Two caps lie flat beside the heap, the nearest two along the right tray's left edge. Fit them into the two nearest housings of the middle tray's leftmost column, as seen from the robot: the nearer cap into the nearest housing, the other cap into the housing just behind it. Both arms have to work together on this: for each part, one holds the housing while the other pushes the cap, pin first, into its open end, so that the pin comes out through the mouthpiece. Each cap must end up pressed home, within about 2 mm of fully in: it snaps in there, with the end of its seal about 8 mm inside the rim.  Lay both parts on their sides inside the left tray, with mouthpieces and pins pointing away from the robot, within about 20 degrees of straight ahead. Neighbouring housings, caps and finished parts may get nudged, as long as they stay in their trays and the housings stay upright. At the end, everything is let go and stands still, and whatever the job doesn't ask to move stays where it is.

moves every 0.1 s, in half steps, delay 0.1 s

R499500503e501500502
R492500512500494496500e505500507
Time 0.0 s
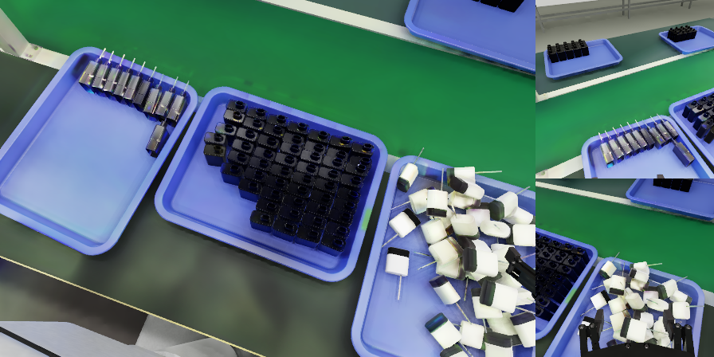C570 R592636273493560580600505505071e556634165 L392630344556557560574499433071e356638240

R483500527503488492500e510502513
R473496539505482487500e515502520
R465496551506476482500e521502526
R454496560506470478500e526500532
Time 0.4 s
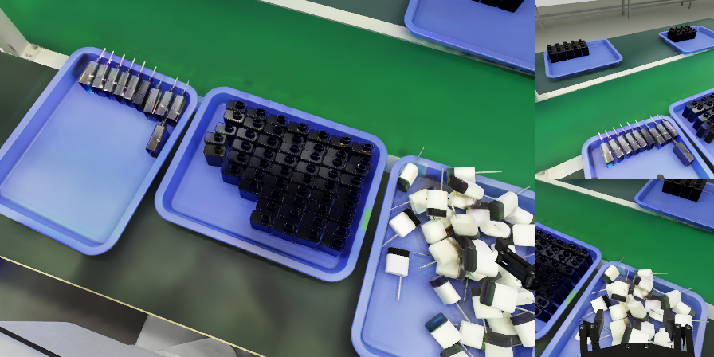C570 R588636280489559580599496517071e558634168 L392630344556557560574499433071e356638240

R443496567507466475500e529498538
R435494568508460473500e532496541
R425494570509456468500e536492546
R420496568507454465500e537490547
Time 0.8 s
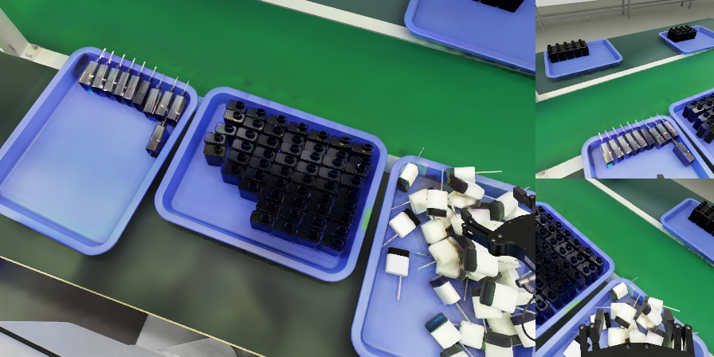C570 R576635293479558579588475541071e564633176 L392630344556557560574499433071e356638240

R414500564508450462500e538486549
R408502555508446458500e537480547
R410510544508446456500e536476546
R411518535507444454500e536472546
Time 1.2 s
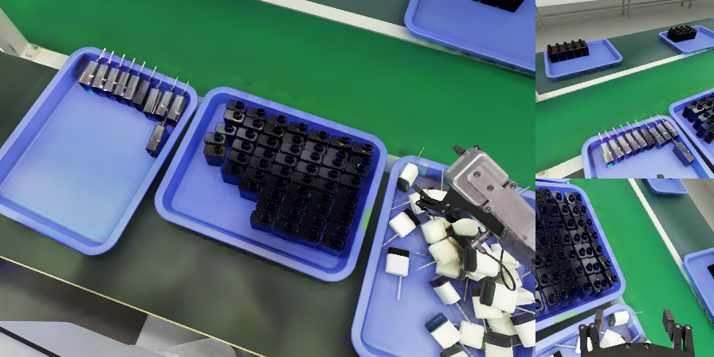C570 R561636304470561574562453564071e570630184 L392630344556557560574499433071e356638240

R414526523504442453500e535468544
R424532510504440451500e534464540
R436540498502440452500e532460535
R451548486500442452500e530456531
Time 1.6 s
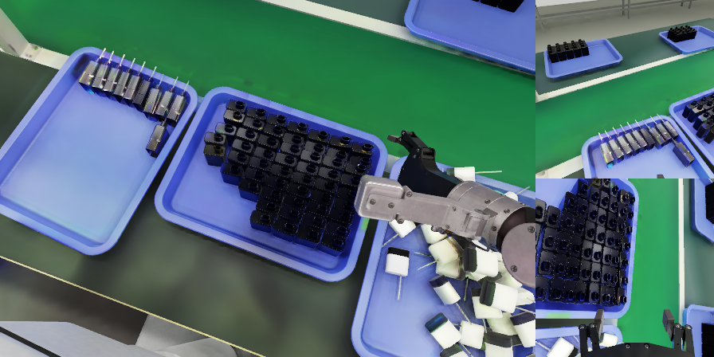C570 R543644307464571560505437578071e577623193 L392630344556557560574499433071e356638240

R469554476497444451500e526454526
R484558467495446452500e524454522
R497560460492448454500e522454517
R511560454490450454500e519454514
